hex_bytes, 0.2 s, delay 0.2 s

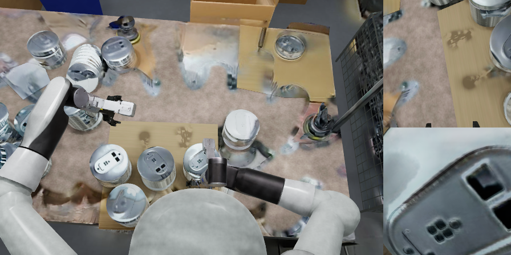R 55 1175 265, -16 98 7, 99 16 -2, 68. L -243 1015 497, 36 90 25, -17 33 -93, 69. Camera 1204, 2 92 40, 100 -2 0

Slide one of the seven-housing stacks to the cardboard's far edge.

9048218107F17E37A300780080080080080080001F
